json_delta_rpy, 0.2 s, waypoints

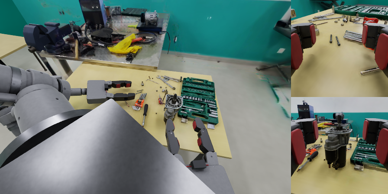R 430 130 202, 66 75 4, 75 -66 0, 106. L 491 570 54, 85 -48 -22, -50 -86 -5, 106. Base. Head 46 48. Camera 118 44 690, 47 48 -75, 71 -70 0

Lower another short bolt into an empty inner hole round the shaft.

{"right": {"position": {"x": 0.0, "y": 0.1, "z": 0.0}, "grip": 0.99}, "left": {"position": {"x": 2.3, "y": 1.9, "z": 3.2}, "rotation": {"roll": -0.8, "pitch": -0.3, "yaw": 0.7}}}
